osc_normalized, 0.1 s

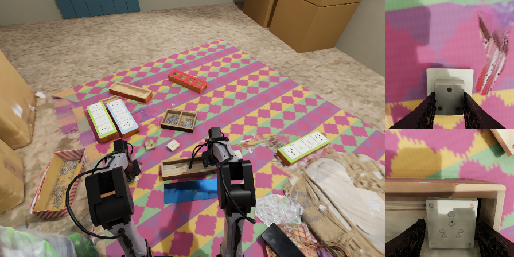R 435 -105 38, 23 4 -97, 18 -98 0, 57. L 360 290 29, 21 11 -97, 46 -89 0, 31. Camera -59 -20 881, 65 1 -76, 3 -100 0

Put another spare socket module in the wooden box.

[0.017, 0.001, 0.086, 0.019, -0.036, 0.058, -0.21, 0.000, -0.001, 0.093, -0.004, -0.006, -0.020, 0.43]
